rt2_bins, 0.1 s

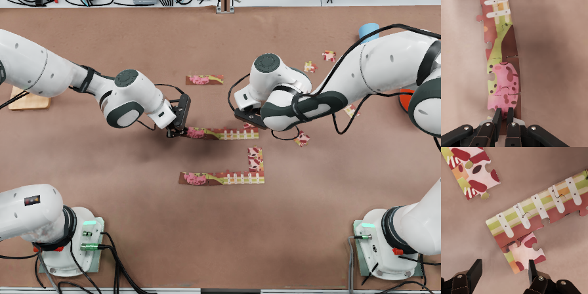R 405 -117 32, 0 -2 -100, 43 90 -2, 63. L 369 166 16, -5 -36 -93, -98 18 -1, 12. Camera -87 6 1038, 35 2 -94, 1 -100 -2

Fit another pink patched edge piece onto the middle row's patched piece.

0 125 119 128 129 128 100 75 128 128 128 128 128 128 220
